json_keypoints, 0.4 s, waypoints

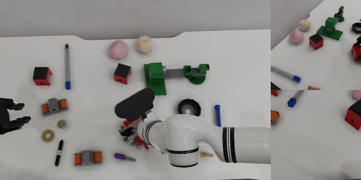R 363 30 39, 43 26 -86, 52 -86 0, 60. L 348 299 190, 33 -58 -74, -87 -49 0, 34. Camera 95 37 796, 45 -2 -90, -5 -100 0
{"right": {"points": [310.9, -0.6, 143.0, 342.3, 64.5, 39.2, 383.3, -3.7, 39.4]}, "left": {"points": [308.3, 368.7, 279.5, 324.2, 285.6, 190.3, 371.0, 311.8, 190.4]}}

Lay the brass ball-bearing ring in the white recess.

{"right": {"points": [263.3, -30.1, 198.3, 294.7, 34.8, 94.3, 335.6, -33.9, 94.6]}, "left": {"points": [308.5, 368.5, 279.5, 324.3, 285.3, 190.3, 371.4, 311.7, 190.4]}}
